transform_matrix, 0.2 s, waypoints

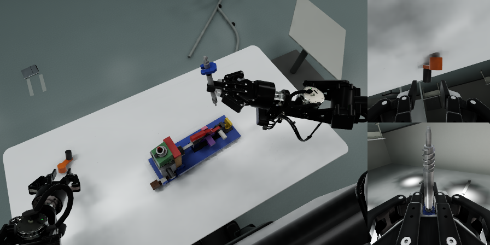R 445 -76 294, 57 81 8, -82 56 12, 15. L 499 422 69, 74 -14 -66, 36 91 21, 41. Camera 136 167 847, 40 -20 -89, -45 -89 0
right matrix: -0.051 -0.817 0.574 0.445 0.138 0.563 0.815 -0.076 -0.989 0.121 0.084 0.294; gripper: 0.015
left matrix: -0.569 0.359 0.740 0.499 0.388 0.911 -0.143 0.422 -0.725 0.206 -0.657 0.069; gripper: 0.041

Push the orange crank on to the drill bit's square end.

right matrix: -0.051 -0.817 0.575 0.445 0.140 0.564 0.814 -0.076 -0.989 0.122 0.085 0.294; gripper: 0.000
left matrix: -0.579 0.353 0.735 0.501 0.394 0.910 -0.127 0.427 -0.714 0.216 -0.666 0.061; gripper: 0.042
